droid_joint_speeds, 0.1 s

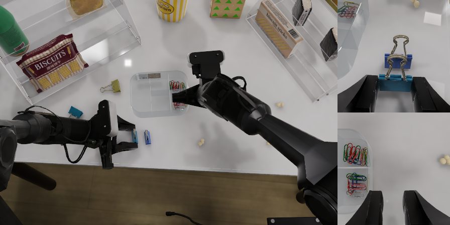R joints 38 105 -71 -22 37 50, 352 -67 82, 42 5 -91, 12 -99 0, 18. L joints -6 113 -38 95 -51 -31, 260 108 20, 12 -80 -59, -99 -16 1, 31. Camera 7 6 850, 36 1 -93, 4 -100 0

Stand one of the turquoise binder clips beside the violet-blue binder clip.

[0.00, 0.00, 0.00, 0.00, 0.00, 0.00, 0.80, -0.04, 0.16, -0.06, -0.01, -0.01, 0.11, 0.68]
